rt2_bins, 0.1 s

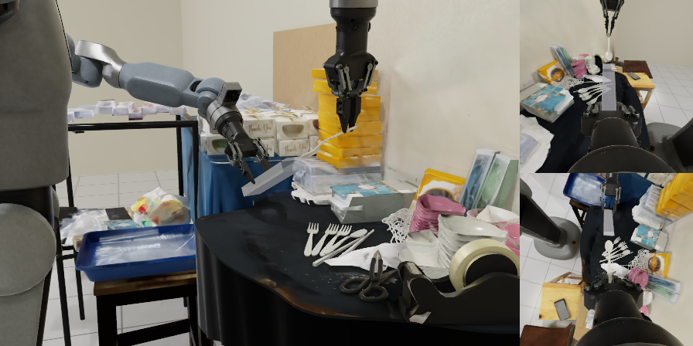R 544 -202 265, 6 10 -99, 97 22 8, 12. L 496 72 112, 14 -81 -57, -98 -17 0, 46. Camera 118 -893 379, 35 91 -24, 93 -36 0

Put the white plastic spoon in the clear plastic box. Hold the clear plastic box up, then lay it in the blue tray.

0 128 134 124 128 128 128 255 128 128 128 128 128 128 166
